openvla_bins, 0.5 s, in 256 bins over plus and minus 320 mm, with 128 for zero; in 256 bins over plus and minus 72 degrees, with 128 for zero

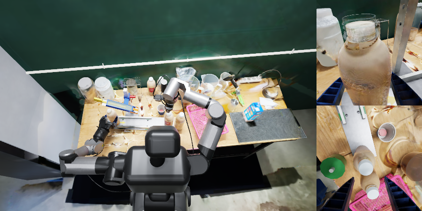R 81 19 1201, -2 39 92, 29 -88 38, 55. L -372 86 1357, 28 -70 65, 96 23 -16, 72. Camera 1344, -2 -51 -86

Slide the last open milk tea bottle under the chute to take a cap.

128 128 128 128 128 128 139 139 129 129 129 129 130 141
